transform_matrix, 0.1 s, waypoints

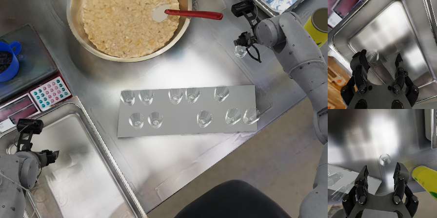R 569 -507 130, 42 -5 -90, -12 -99 0, 75. L 561 284 123, 35 -15 -92, -54 -84 -7, 75. Camera 194 53 1194, 27 -16 -95, -51 -86 0
right matrix: 0.898 -0.119 0.424 0.569 -0.108 -0.993 -0.050 -0.507 0.427 -0.001 -0.904 0.130; gripper: 0.075
left matrix: 0.767 -0.535 0.353 0.561 -0.518 -0.842 -0.150 0.284 0.378 -0.068 -0.924 0.123; gripper: 0.075

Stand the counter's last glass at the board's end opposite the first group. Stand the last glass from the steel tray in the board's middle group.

right matrix: 0.891 -0.171 0.420 0.577 -0.154 -0.985 -0.073 -0.518 0.426 0.000 -0.905 0.114; gripper: 0.076
left matrix: 0.775 -0.522 0.356 0.567 -0.506 -0.850 -0.144 0.303 0.377 -0.069 -0.924 0.118
